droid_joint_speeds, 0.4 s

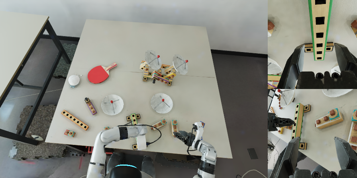R joints -11 -76 -12 15 70 67 54, 275 -261 161, 55 66 -51, 29 -72 -63, 57. L joints -97 14 -92 17 8 6 -77, 297 -32 83, 26 9 -96, -27 96 2, 50. Camera 65 -12 1050, 47 2 -88, 6 -100 1

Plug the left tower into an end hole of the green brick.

[0.67, -0.12, -0.58, -0.15, -0.22, -0.19, -0.24, 0.31, -0.05, 0.01, -0.03, -0.02, -0.07, 0.01, 0.02, 0.39]
